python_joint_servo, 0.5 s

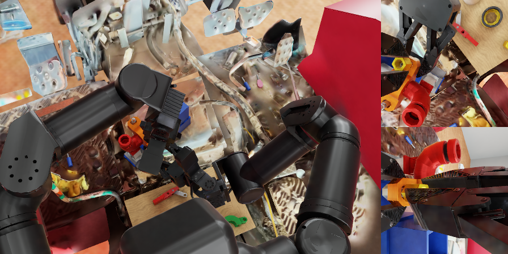R joints 98 -136 -42 -120 -63 -33 -62, 444 -53 165, 87 38 -31, 40 -92 0, 38. L joints 75 179 76 -73 -10 -55 -77, 422 -64 234, 21 11 -97, 59 78 22, 22. Camera 7 4 1167, 41 -16 -90, -38 -93 0
right.servo_j([1.702, -2.375, -0.739, -2.103, -1.098, -0.574, -1.089])
right.gripper.move(0.038)
left.servo_j([1.301, 3.132, 1.319, -1.267, -0.179, -0.961, -1.348])
left.gripper.move(0.022)

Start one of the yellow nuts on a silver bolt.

right.servo_j([1.702, -2.375, -0.738, -2.103, -1.098, -0.573, -1.089])
right.gripper.move(0.000)
left.servo_j([1.314, 3.126, 1.328, -1.268, -0.186, -0.957, -1.351])
left.gripper.move(0.037)
